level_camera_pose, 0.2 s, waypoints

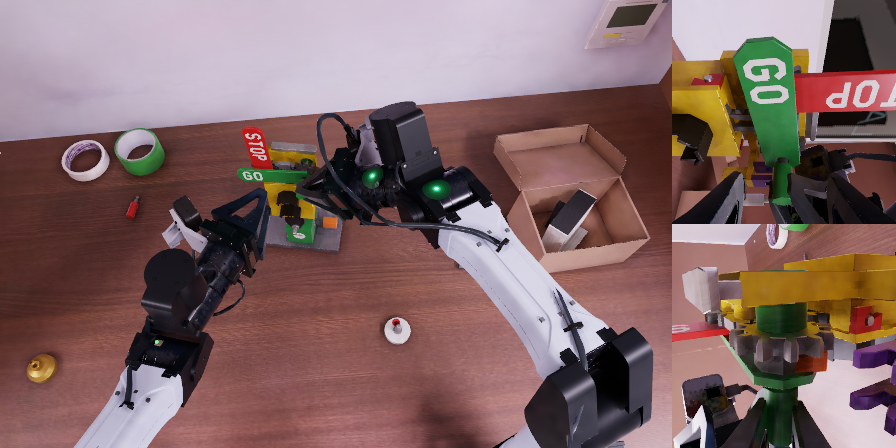R -56 630 386, -83 49 26, 49 87 -8, 13. L -119 629 365, 45 4 89, 3 -100 2, 40. Camera 919, -2 88 47, 100 2 0
R486657347417549526549587492013 L470657341545504589503400502040

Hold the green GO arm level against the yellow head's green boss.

R486657349417549526549587492000
